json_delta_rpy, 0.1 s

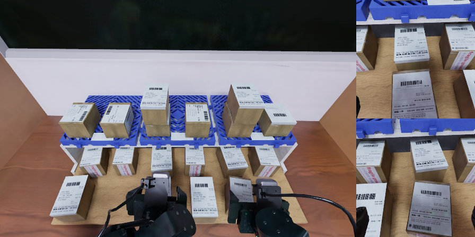R 234 -187 230, 88 0 -48, -1 -100 0, 95. L 247 64 231, 87 0 -49, -1 -100 -2, 96. Camera 48 6 713, 71 2 -70, 2 -100 0

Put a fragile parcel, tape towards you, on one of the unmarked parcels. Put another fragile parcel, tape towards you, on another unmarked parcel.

{"right": {"position": {"x": -5.5, "y": 0.7, "z": -11.2}, "rotation": {"roll": 0.2, "pitch": -0.4, "yaw": -0.2}, "grip": 1.00}, "left": {"position": {"x": -6.3, "y": -1.3, "z": -11.8}, "rotation": {"roll": -0.1, "pitch": -0.5, "yaw": 0.0}}}
